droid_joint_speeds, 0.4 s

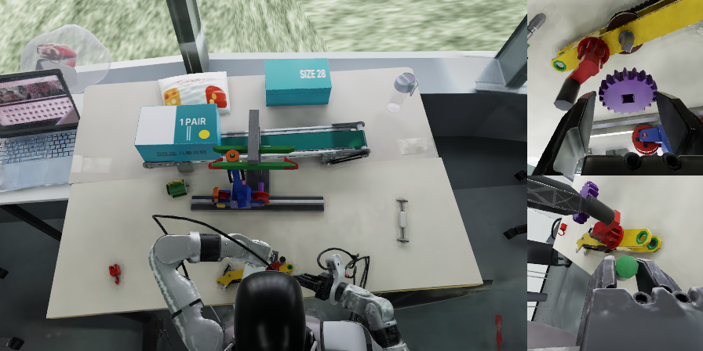R joints 16 -39 -6 -33 79 50 18, 165 -72 49, 41 83 -38, 35 -52 -78, 17. L joints -108 48 -95 -26 14 -15 -68, 222 23 82, 25 -8 -97, 30 95 0, 53. Camera -30 8 1063, 45 0 -90, -3 -100 -2

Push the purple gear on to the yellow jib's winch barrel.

[0.00, 0.00, 0.00, 0.00, 0.00, 0.00, 0.00, 1.00, 0.00, 0.10, 0.00, -0.12, 0.27, -0.48, 0.22, 0.86]
